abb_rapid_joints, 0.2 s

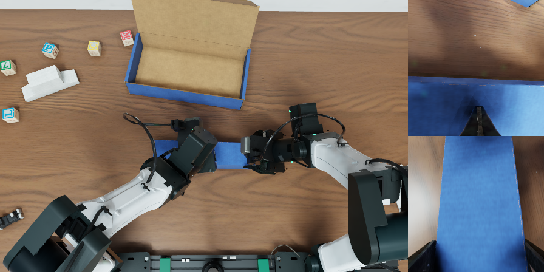R joints 9 98 42 -18 -44 -80, 278 -95 47, 10 70 -71, 99 1 15, 62. L joints -43 89 40 -5 -6 -46, 282 21 65, 49 -31 -81, 1 -93 36, 0. Camera 40 41 903, 32 -2 -95, 0 -100 2
T_ROB_R: MoveAbsJ [8.6,98.3,41.7,-17.7,-44.2,-79.9], vmax, fine, tool0;
T_ROB_R: g_MoveTo 61.6;
T_ROB_L: MoveAbsJ [-43.2,88.7,40.0,-5.5,-6.1,-45.5], vmax, fine, tool0;
T_ROB_L: g_MoveTo 0.0;

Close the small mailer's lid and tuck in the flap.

T_ROB_R: g_MoveTo 61.0;
T_ROB_L: MoveAbsJ [-43.3,89.2,39.2,-5.7,-6.2,-45.6], vmax, fine, tool0;
